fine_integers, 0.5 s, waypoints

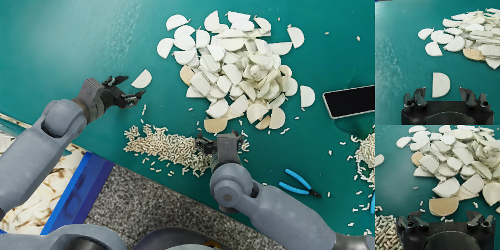R 424 138 37, 56 31 -77, 48 -88 -1, 87. L 456 417 33, 72 -19 -66, -26 -97 0, 67. Camera 93 75 1179, 26 12 -96, 42 -91 0
42421,13770,3668,-27107,-6870,-9801,8728,45608,41662,3250,27509,-3631,12380,6693

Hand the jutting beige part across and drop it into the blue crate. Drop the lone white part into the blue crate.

44760,14917,652,-27164,-6902,-9869,8648,48096,41116,745,27530,-3589,12340,6640
